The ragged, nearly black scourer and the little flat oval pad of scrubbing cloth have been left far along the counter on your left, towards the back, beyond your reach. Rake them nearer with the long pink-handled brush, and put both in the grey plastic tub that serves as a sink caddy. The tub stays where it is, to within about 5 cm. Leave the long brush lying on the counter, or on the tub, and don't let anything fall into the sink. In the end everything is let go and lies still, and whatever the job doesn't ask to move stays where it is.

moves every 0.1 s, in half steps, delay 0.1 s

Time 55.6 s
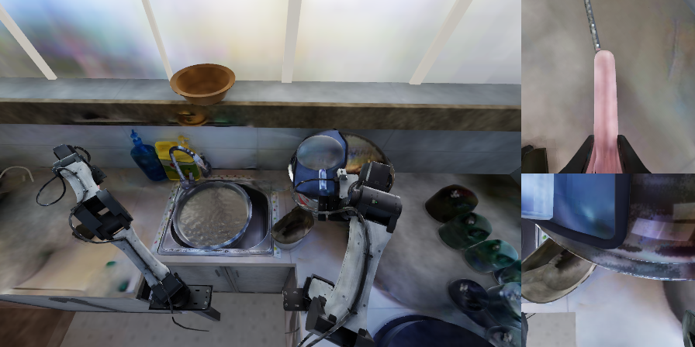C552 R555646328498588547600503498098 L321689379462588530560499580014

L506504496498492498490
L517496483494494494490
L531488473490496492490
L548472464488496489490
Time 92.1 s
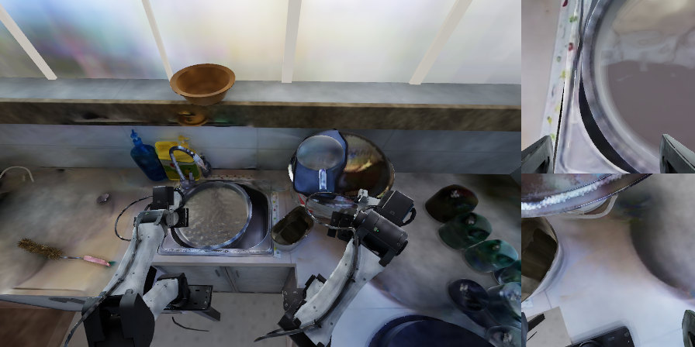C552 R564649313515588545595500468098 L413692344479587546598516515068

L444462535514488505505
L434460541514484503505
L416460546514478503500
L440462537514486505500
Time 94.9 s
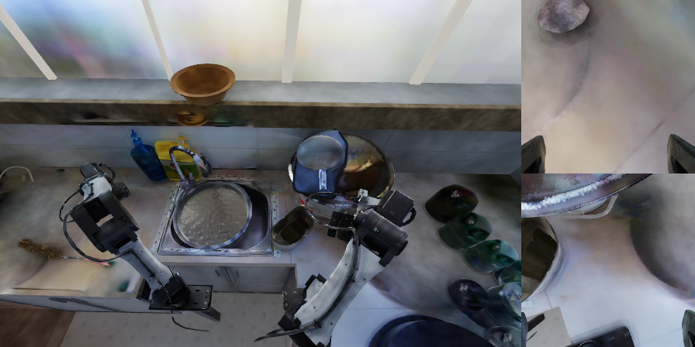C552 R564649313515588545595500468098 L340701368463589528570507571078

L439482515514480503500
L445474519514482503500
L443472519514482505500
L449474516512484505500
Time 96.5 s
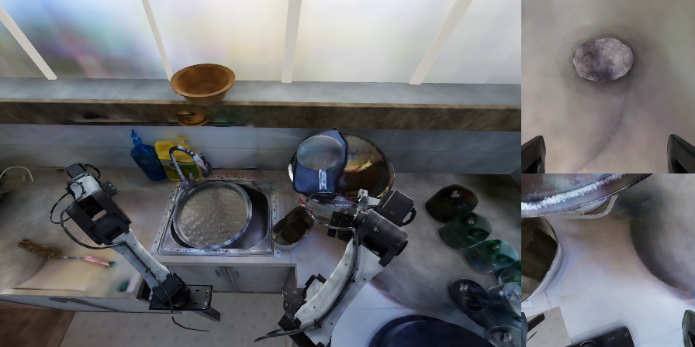C552 R564649313515588545595500468098 L324706371462589526559501581078

L484472505508494506500
L490484502504496504500
L492486502
L494486502
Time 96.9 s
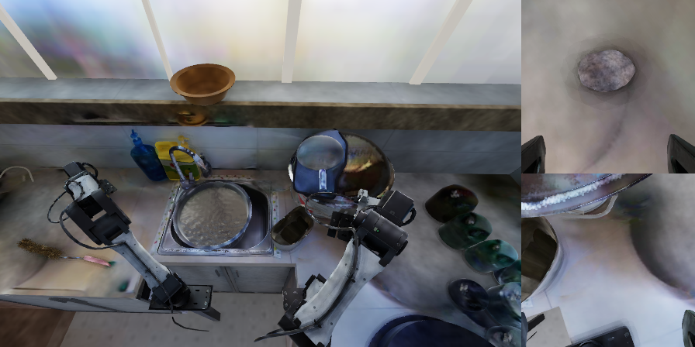C552 R564649313515588545595500468098 L323704372461588527557500582078

L496488502
L498490502
L498492502
L498494500
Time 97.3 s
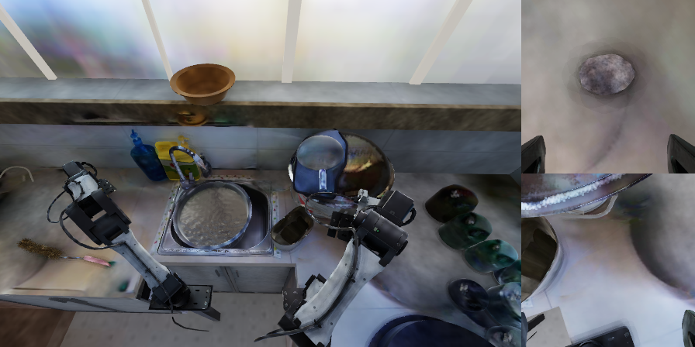C552 R564649313515588545595500468098 L322703372460587528557500582078

L500494500
L500494500
L500494500
L500494500
L500496500
L500494500
L500496500
L500496500
L500496500
L483518511498500498500
L467540522496500496500
L473548519494500496500
L479592511489500487500
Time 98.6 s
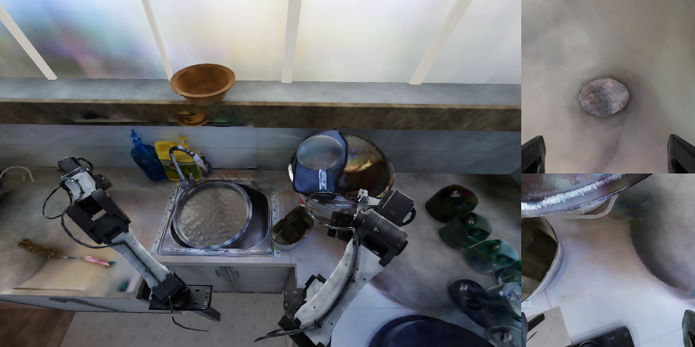C552 R564649313515588545595500468098 L318699376457585531557499582078

L482604507487500485500
L477590511489500487500
L484584505490500490500
L488576503492502492500
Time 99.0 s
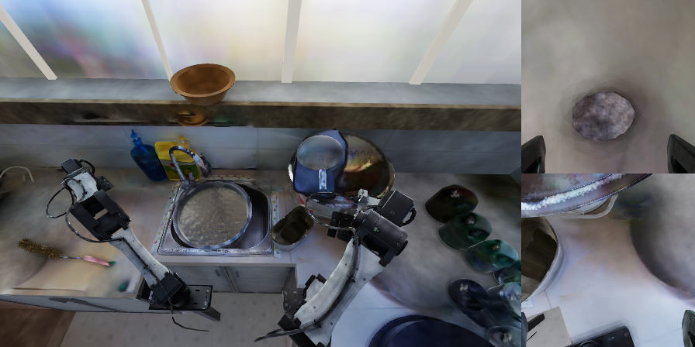C552 R564649313515588545595500468098 L314708379460587528557500582078

L492572502492502494500
L494570500494502494500
L496568498494502492500
L498562496492502492500
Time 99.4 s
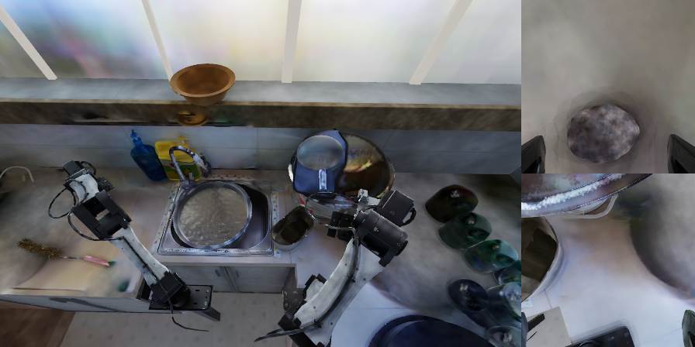C552 R564649313515588545595500468098 L312712380460587528556500583078

L498562496492502492500
L502564496492502492500
L502566496492502492500
L502568496492502492500
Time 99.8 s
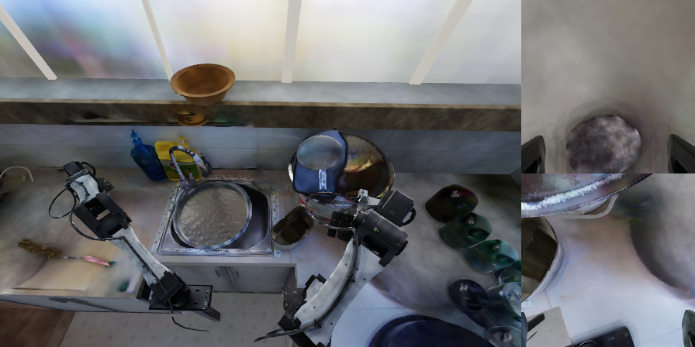C552 R564649313515588545595500468098 L311714381460587528556500583078

L504564494492502492500
L504558492492502492500
L504552492494502492495
L504550492494502494495
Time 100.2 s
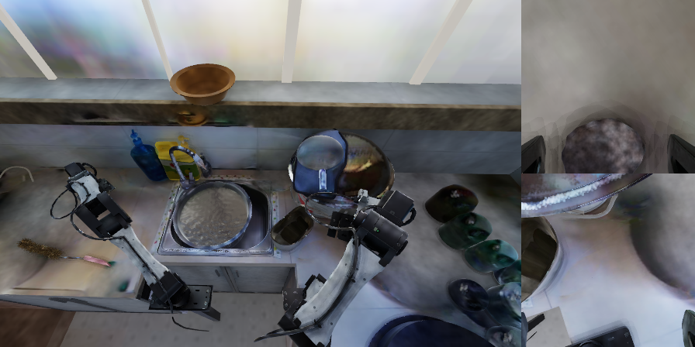C552 R564649313515588545595500468098 L310716381460587528556500583077

L506552492492502492490
L508552492492502492490
L508548492492502492490
L508530492496502494490
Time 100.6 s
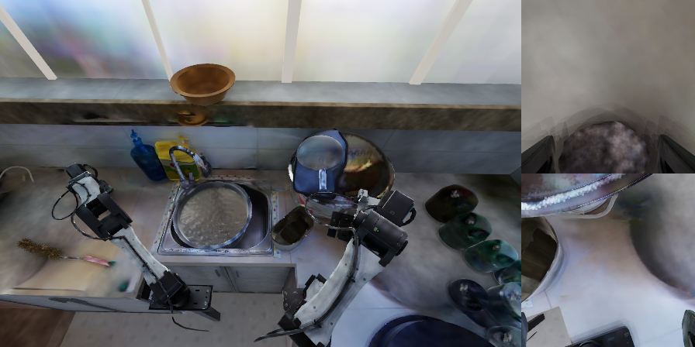C552 R564649313515588545595500468098 L310719381461588526556500583064

L504510496498500498490
L506510496498500498490
L506510498498500498490
L506510498498500498490
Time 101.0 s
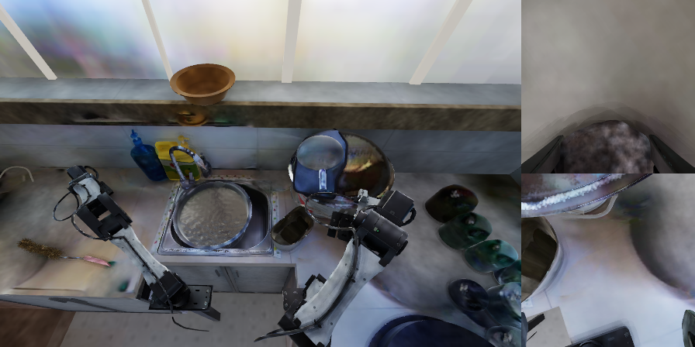C552 R564649313515588545595500468098 L310721381462589526557501582051

L506510498498500498490
L506510498498500498495
L506510498500500498495
L506510498498500498495
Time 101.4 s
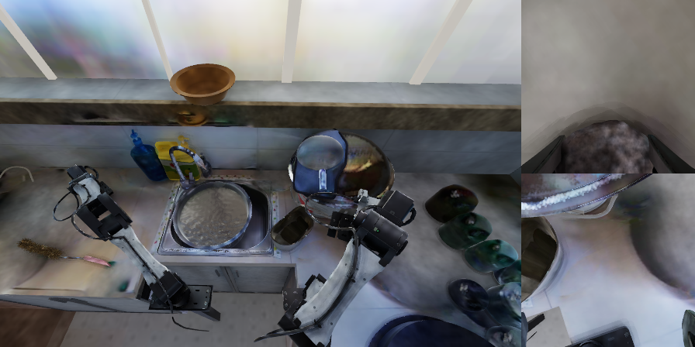C552 R564649313515588545595500468098 L310721381462589526557501582050

L506510498498500496505
L506510498
L506508498
L504508498
L504508498
L502506500
L502506500
L502506500
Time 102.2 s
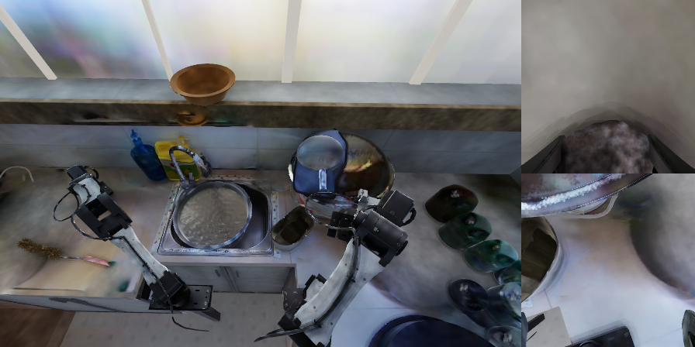C552 R564649313515588545595500468098 L310721380462589526557501582050

L500506502
L500506502
L500506502
L500506500
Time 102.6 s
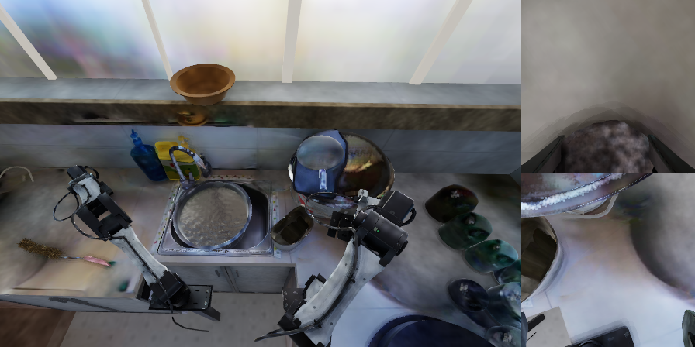C552 R564649313515588545595500468098 L310721380462589525557501582050

L502506500
L502508498
L515462489
L527418477
L549384470500504502500
L559352473504508508500
L533356490509506514500
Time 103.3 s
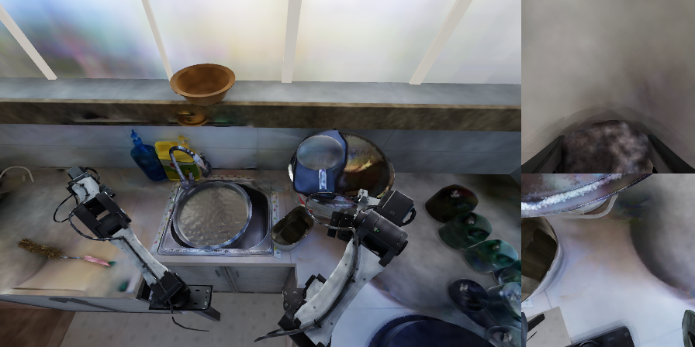C552 R564649313515588545595500468098 L317720374469593519557502582050

L506358510517506521500
L519366515517510523500
L548374508513516521500
L566366507513520523500
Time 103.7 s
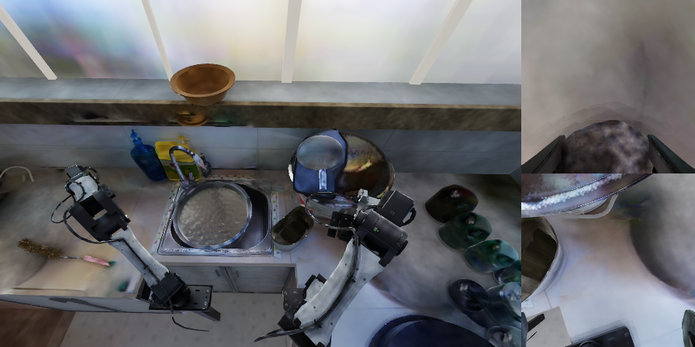C552 R564649313515588545595500468098 L323715371470594518558503581050

L541364518517516525500
L513374519519512525500
L521384513517512523500
L550392502513516521500
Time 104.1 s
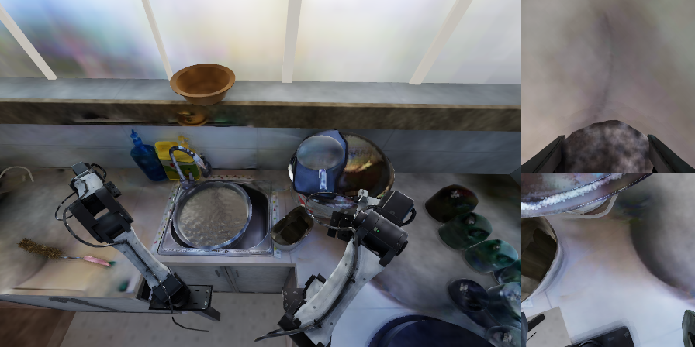C552 R564649313515588545595500468098 L331709371469593521564504577050

L568380503515522523500
L549376512517518525500
L550376510519518527500
L556386505517518525500
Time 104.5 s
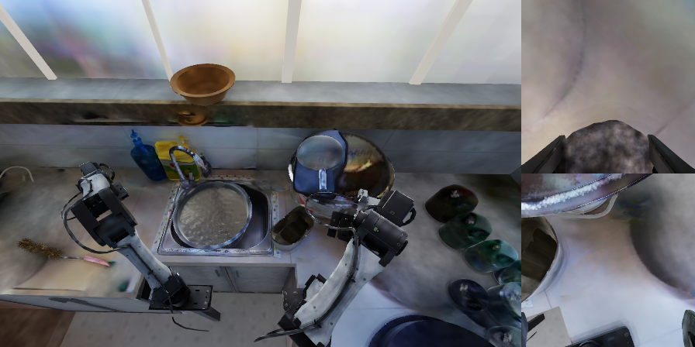C552 R564649313515588545595500468098 L342705369470593523570505571050

L572390497513522523500
L552394506515518523500
L550396504517518523500
L556402497517518523500
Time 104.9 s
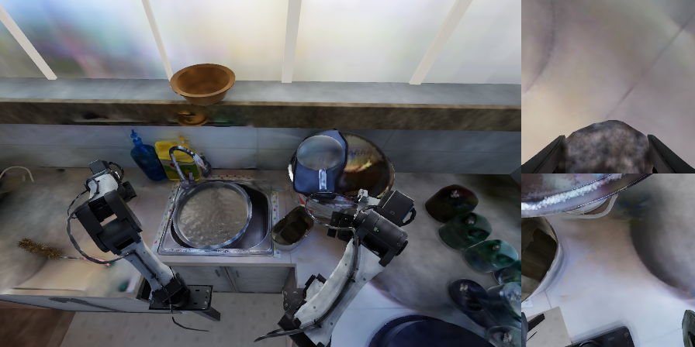C552 R564649313515588545595500468098 L352701368471592526576506564050

L570402491515520523500
L550402498517516523500
L548406496519516523500
L555416487517516521500
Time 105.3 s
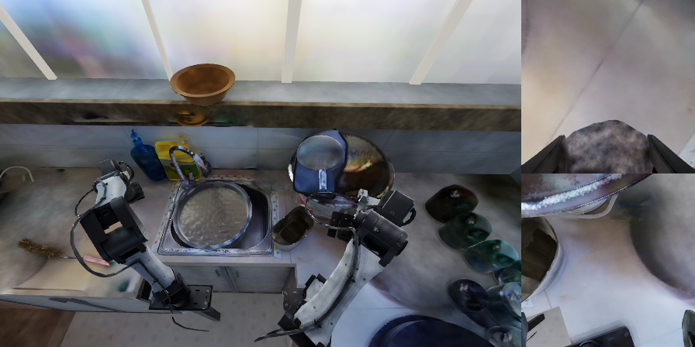C552 R564649313515588545595500468098 L364696366472591530582508556050

L569418483517520521500
L548418492517516521500
L549420488519516521500
L557428483517516519500
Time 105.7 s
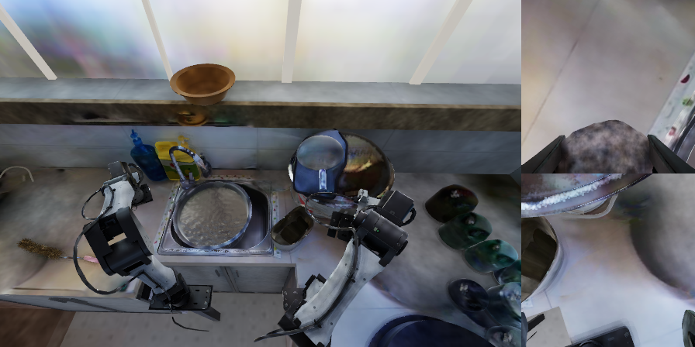C552 R564649313515588545595500468098 L375693362473590533587509548050

L571430477517520517500
L549430486519514517500
L549436480519514517500
L557444475517516515500
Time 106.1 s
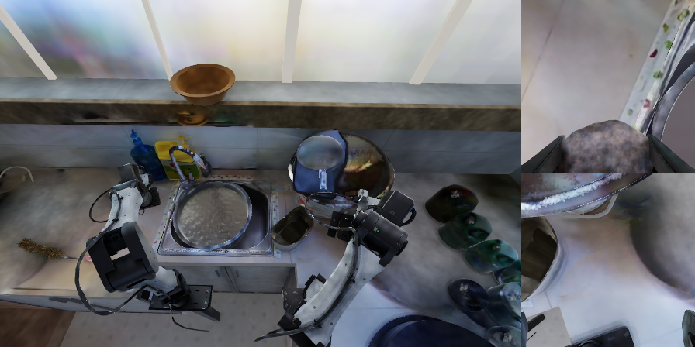C552 R564649313515588545595500468098 L386691359474589537591510540050

L571444471519520515500
L549444480519514515500
L549448478519514513500
L557454475517516513500
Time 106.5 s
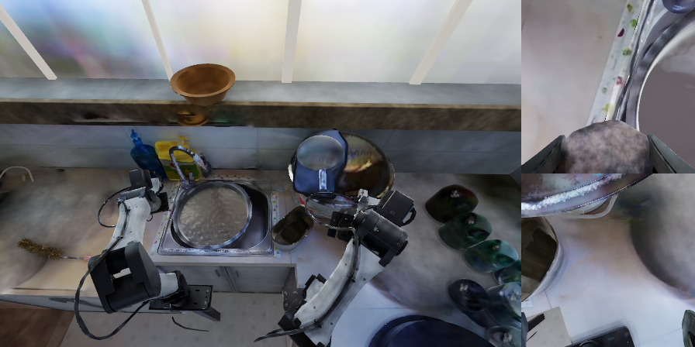C552 R564649313515588545595500468098 L397690354477588541595510531050

L572454467519518511500
L549450480521512511500
L549452482522510509500
L557458481520512507500
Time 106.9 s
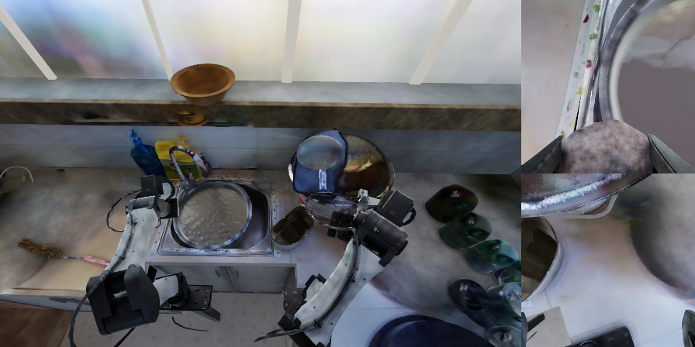C552 R564649313515588545595500468098 L408689350481588544597511519050

L571462475520514505500
L547458484522508505500
L549460486522506503500
L557462487522508501500
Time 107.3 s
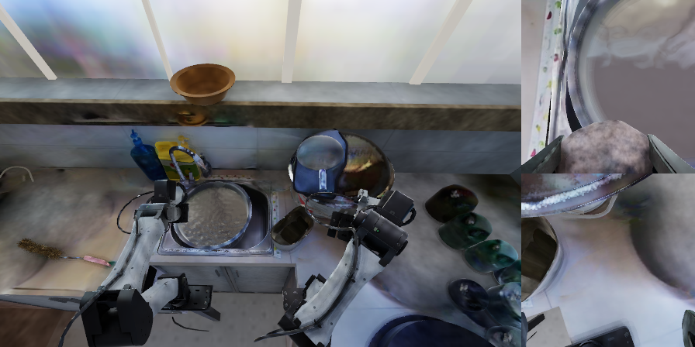C552 R564649313515588545595500468098 L420688346486587547599511509050

L571464483522512499500
L547462490522506499500
L548464492522506497500
L558464495522508497500
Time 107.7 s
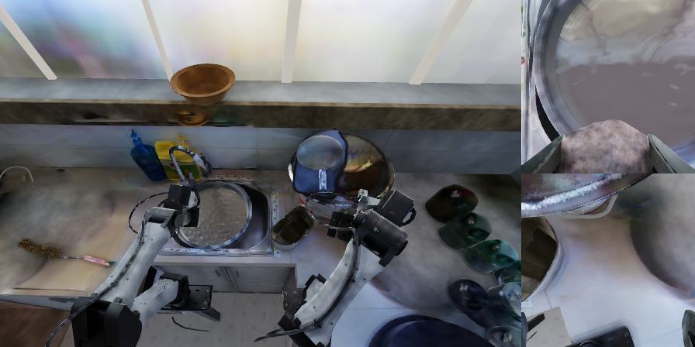C552 R564649313515588545595500468098 L431688344492587549599510498050

L572464493522512495500
L548464496520504495500
L548466500520504491500
L558466503520508491500
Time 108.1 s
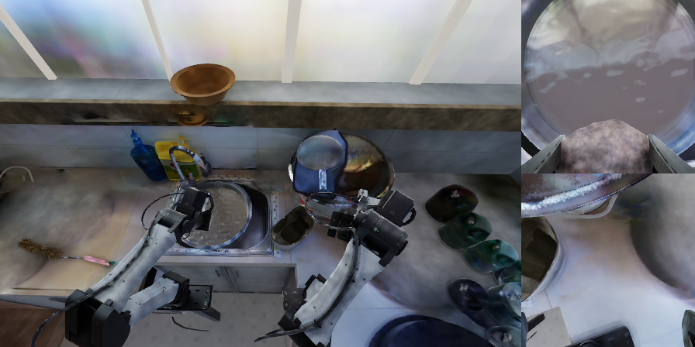C552 R564649313515588545595500468098 L443688342498586551599509488050

L576466506521514489500
L556464509521508489500
L556460511521508487500
L568454511523510485500
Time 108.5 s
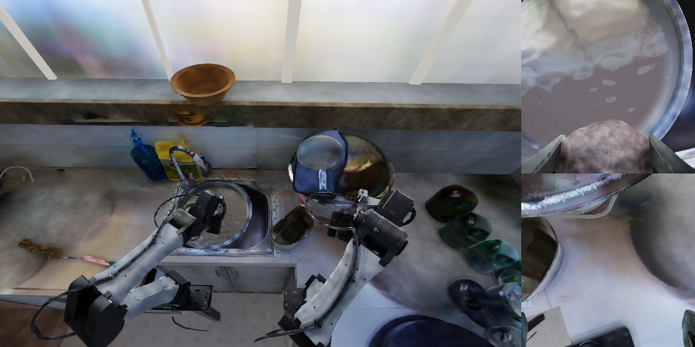C552 R564649313515588545595500468098 L454689340505586551597507478050

L584454510523516483500
L563450513523510485500
L563444513523510483500
L576438512525512483500
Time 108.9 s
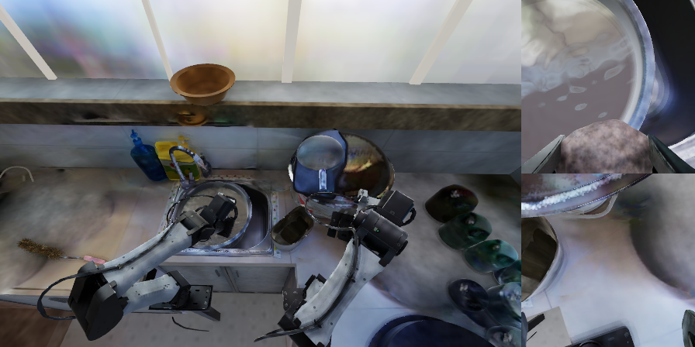C552 R564649313515588545595500468098 L465691339512586550594506467050

L592434510525516481500
L567434513523510481500
L568434509523510481500
L578434506523514481500
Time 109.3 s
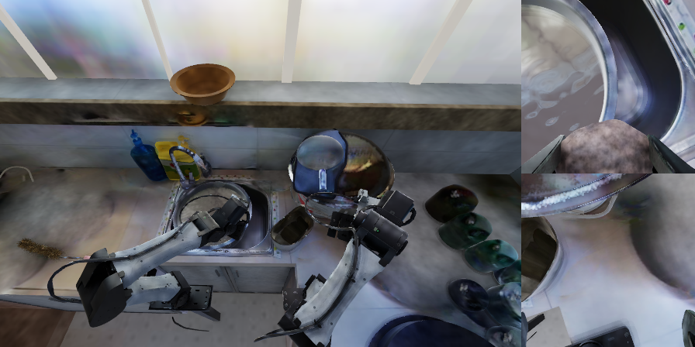C552 R564649313515588545595500468098 L476692338519585550590505457050

L594432501523518481500
L570434505523512481500
L570430503523512481500
L578430500523514481500
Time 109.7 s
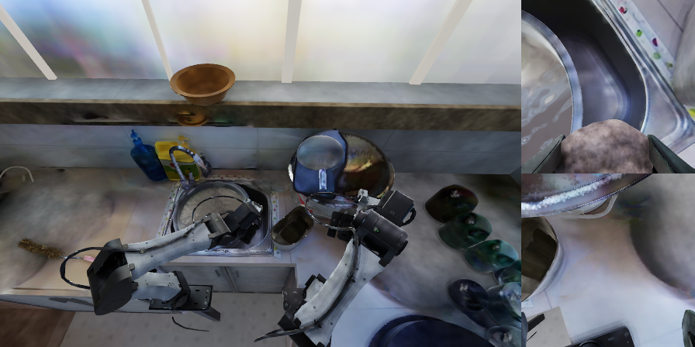C552 R564649313515588545595500468098 L488692335526584549585505447050

L594430495523520483500
L572430499521514483500
L572428499521514483500
L582426498523518481500
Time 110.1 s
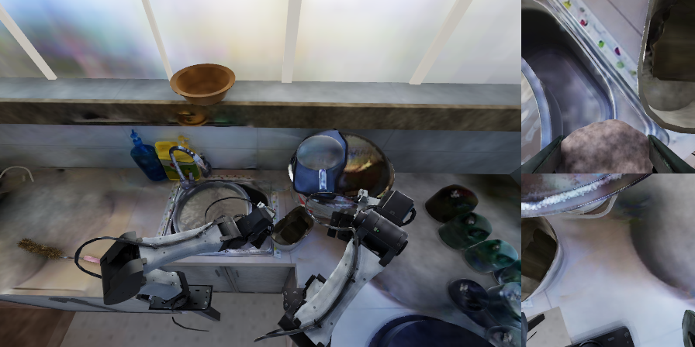C552 R564649313515588545595500468098 L499692332531583547579505439050

L599426491523524481500
L572428495521518483500
L574432510519514483500
L585434522519512481500
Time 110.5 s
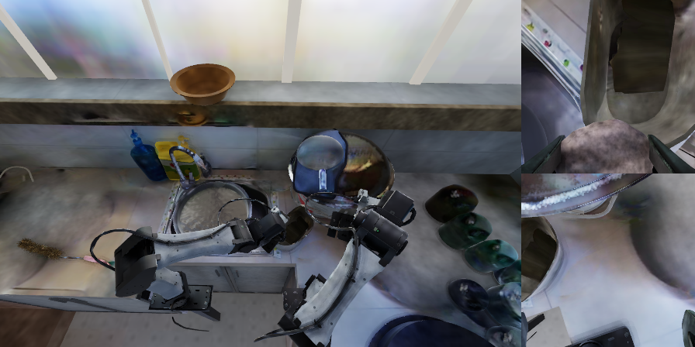C552 R564649313515588545595500468098 L510692329536581545572507431050

L595438525519512481500
L581442528517510483500
L565438531515506483500
L556434533515504481500
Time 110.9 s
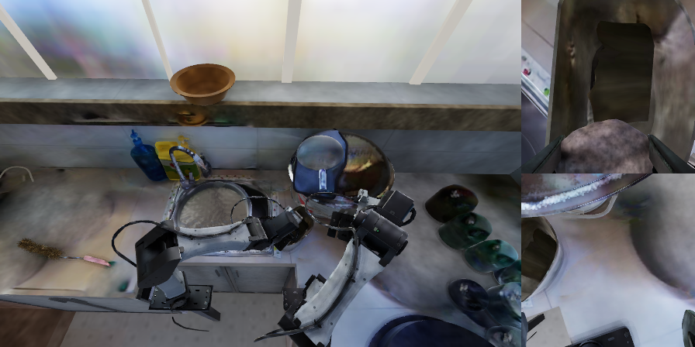C552 R564649313515588545595500468098 L521695332538581545568509427050

L548432532513502479500
L545430528513502479500
L539430528511502481500
L537428528511500479500
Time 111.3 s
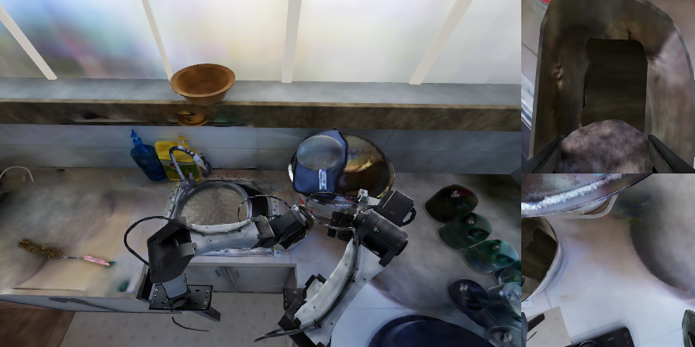C552 R564649313515588545595500468098 L526696334539580545566510426050

L535428530511500479500
L533428528511500479500
L533428530513500479500
L531426526513500479500
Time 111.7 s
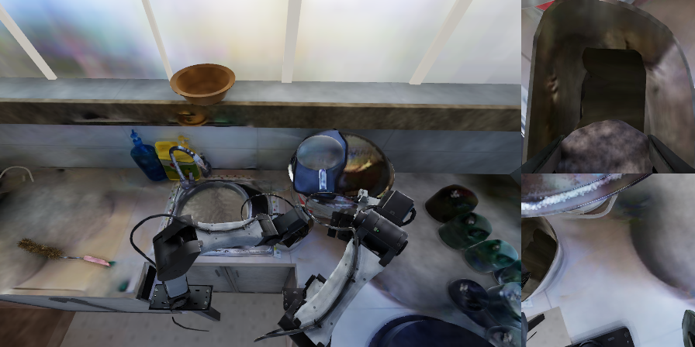C552 R564649313515588545595500468098 L528697336539580545566509426050

L525424523511500481500
L523424521511498481500
L521422521511498481500
L517426519511498481500
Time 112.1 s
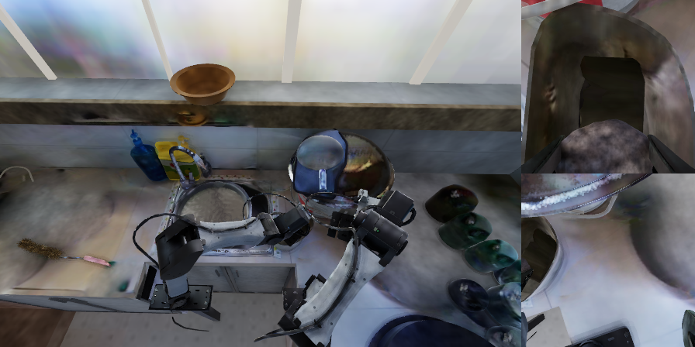C552 R564649313515588545595500468098 L530697337540580545566509425050

L515428517511498481500
L513434515511498483500
L510440510509500486500
L506450508507500488500
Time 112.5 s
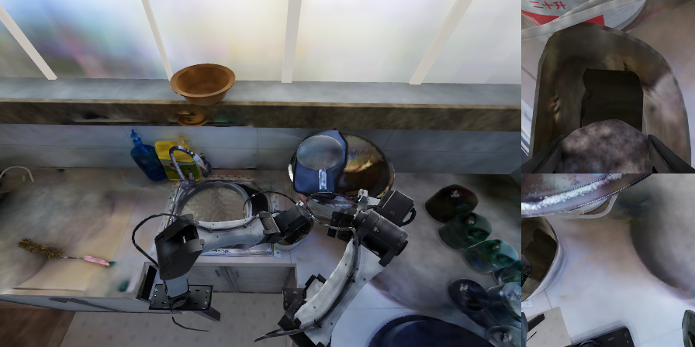C552 R564649313515588545595500468098 L531693338543577547567508426050

L502470506504500494500
L498492502
L500504500
L498506500
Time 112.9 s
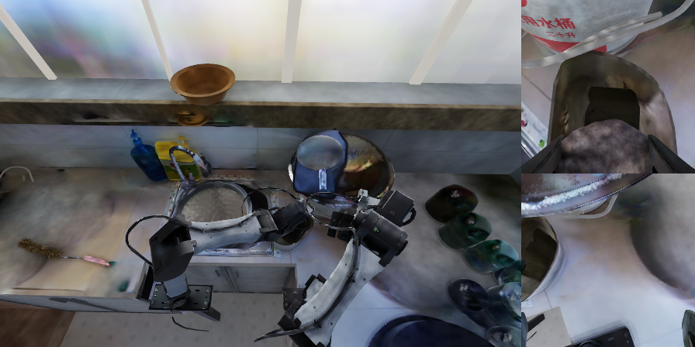C552 R564649313515588545595500468098 L532688339546574549567507426050

L498506500
L498506498
L498506500
L498504500
L498506500
L498504500
L498504500
L498504500
L502530502500498500500
L504552506
L498560504
L486584497495498512500
L486584497495498512500
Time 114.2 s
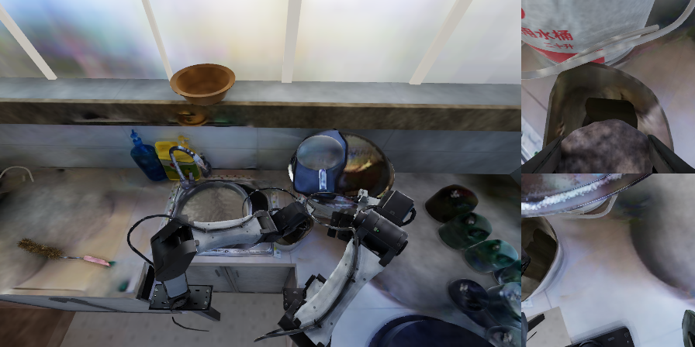C552 R564649313515588545595500468098 L534689340549571550567506426050

L488578497496498510500
L486572495496498510500
L486564495496498510500
L486560495496498508500
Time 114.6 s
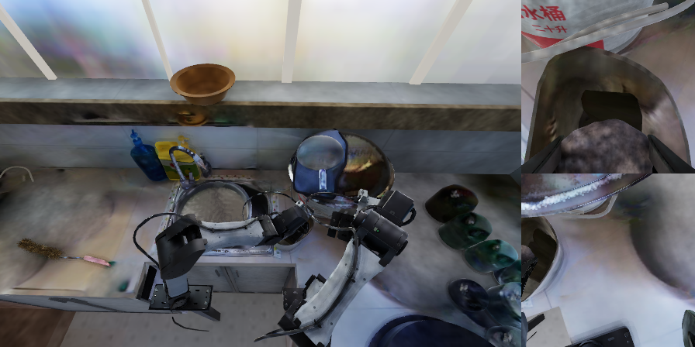C552 R564649313515588545595500468098 L534695340549571550567506426050

L486558495496498508500
L486558495496498510500
L486558495496498510500
L486554495496498508500
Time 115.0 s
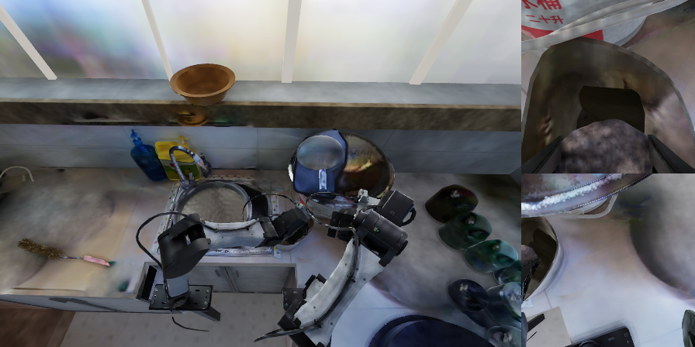C552 R564649313515588545595500468098 L534698341548571551567506426050

L484550493496500508500
L486546493496500508500
L486542493496500508500
L486540493496498508500
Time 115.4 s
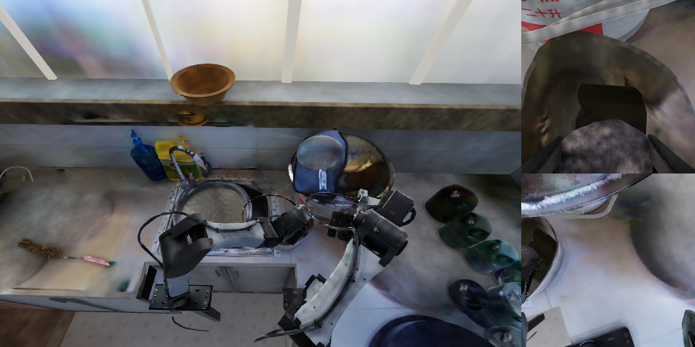C552 R564649313515588545595500468098 L534699341548571551568507427050

L486540493496498508514
L486540493496498508509
L490534496496500508500
L494522496
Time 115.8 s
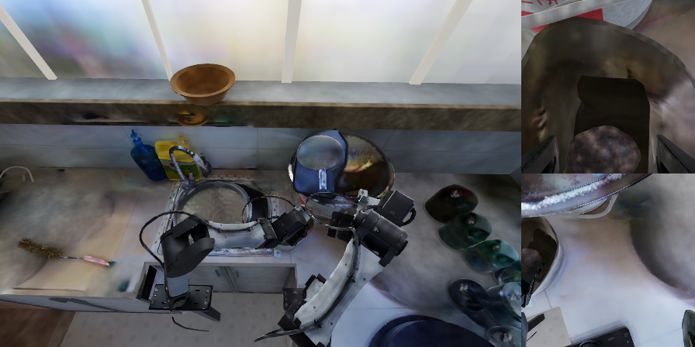C552 R564649313515588545595500468098 L533702340547572551568507427060

L494520496
L494516496
L494514496
L496512496
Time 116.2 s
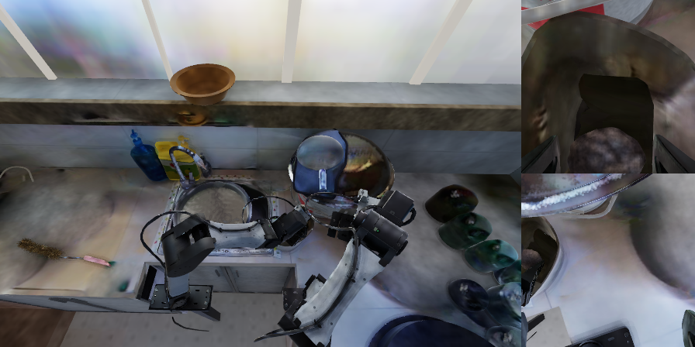C552 R564649313515588545595500468098 L533703341546573551568508427059

L496512496
L496510496
L498508496
L498508496
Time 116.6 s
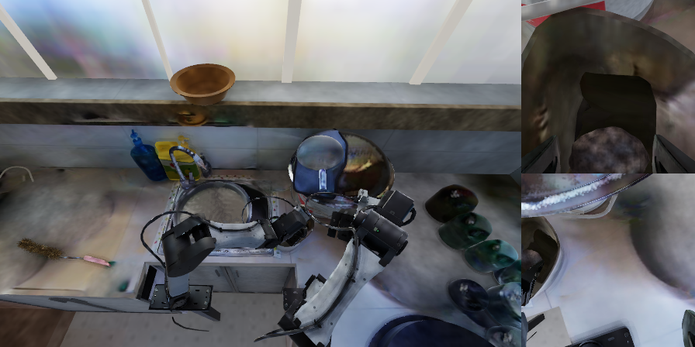C552 R564649313515588545595500468098 L533703341546573550568508427059

L498508496
L498508496
L498506496
L498506496
L498506498
L498506498
L498506498
L498506498
L498506498
L498504498
L498506498
L498504498
L498506498
L498504498
L498470498
L498434498
L489404487
L487374481507500488500
L481362477511500479500
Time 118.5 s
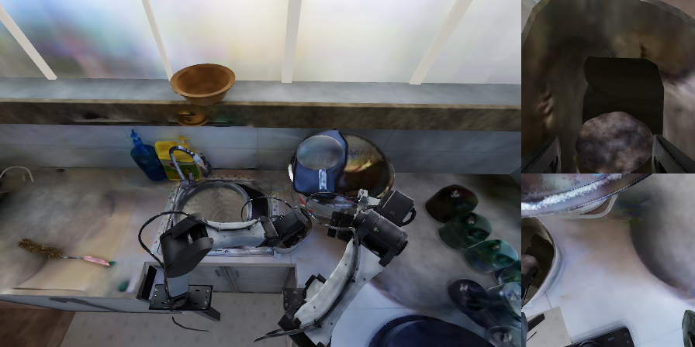C552 R564649313515588545595500468098 L527704338537581545567511427059

L479354473515500471500
L466368464513500473500
L479394477511498477500
L471402487511496477505
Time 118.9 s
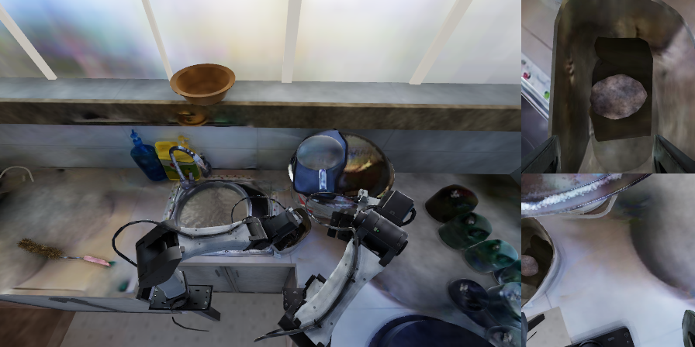C552 R564649313515588545595500468098 L519694331539580545566510425059

L458402490511494479505
L447398487511496479500
L470398499513496475500
L474408503513496477506
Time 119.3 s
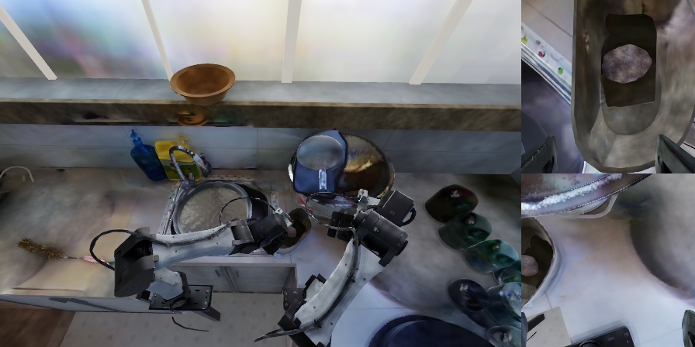C552 R564649313515588545595500468098 L510689327539580545566510425063

L474420505511496479506
L470422507511496481500
L477420511511496479500
L484424509511498479500
